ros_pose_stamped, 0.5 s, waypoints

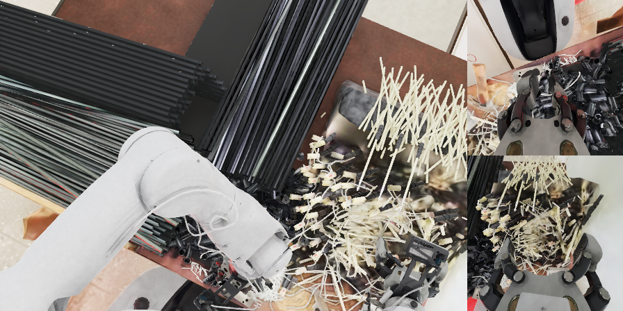R 461 -241 248, 81 13 -57, 18 -98 3, 120. L 194 32 83, -41 9 -91, 20 98 1, 17. Camera 224 31 1216, 20 14 -97, 56 -83 0
right_pose: {position: {x: 0.4608, y: -0.2408, z: 0.2477}, orientation: {x: -0.883, y: -0.086, z: -0.461, w: 0.027}}
right_gripper: {position: 0.1202}
left_pose: {position: {x: 0.1938, y: 0.0320, z: 0.0834}, orientation: {x: -0.097, y: -0.972, z: -0.024, w: 0.211}}
left_gripper: {position: 0.0165}

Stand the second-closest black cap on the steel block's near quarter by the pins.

left_pose: {position: {x: 0.1890, y: -0.0160, z: 0.0821}, orientation: {x: 0.070, y: -0.974, z: 0.015, w: 0.214}}
left_gripper: {position: 0.0096}
